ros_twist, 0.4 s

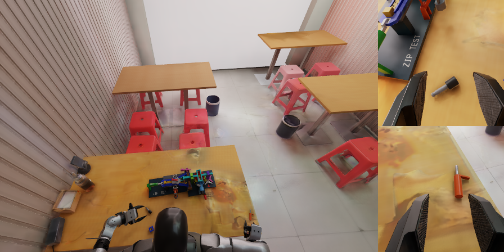R 105 -379 50, 86 -23 -45, -28 -96 -5, 38. L 194 203 95, 39 -74 -54, -92 -30 -26, 46. Camera -74 -67 1085, 67 -2 -74, -6 -100 -3

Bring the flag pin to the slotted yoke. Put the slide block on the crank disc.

right_twist: {linear: {x: -0.005, y: -0.012, z: -0.034}, angular: {x: -0.02, y: 0.04, z: -0.02}}
right_gripper: {position: 0.037}
left_twist: {linear: {x: -0.184, y: 0.005, z: -0.073}, angular: {x: 0.10, y: 0.59, z: 0.25}}
left_gripper: {position: 0.046}
